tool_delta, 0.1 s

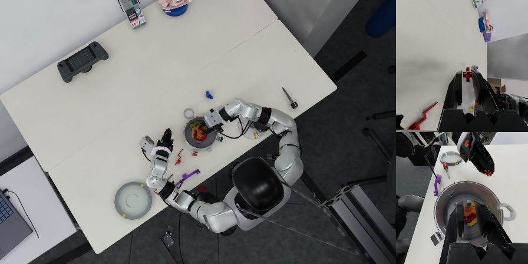R 6 1331 272, -74 51 -44, -52 -1 86, 18. L -128 1344 268, 13 46 88, 38 -84 38, 16. Camera 1440, -1 98 20, 100 1 0

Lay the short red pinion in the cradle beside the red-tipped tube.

R501500494500500500501 L491540504479497496484
